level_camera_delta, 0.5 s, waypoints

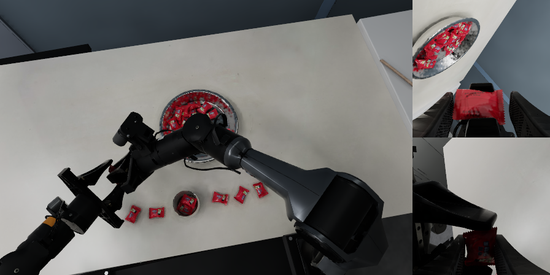R -200 562 107, -85 46 -25, 11 62 78, 27. L -205 564 103, 39 43 82, -49 -65 58, 51. Camera 760, -1 95 31, 100 1 0

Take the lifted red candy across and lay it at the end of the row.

R499498501501500500495 L501500500500500500484
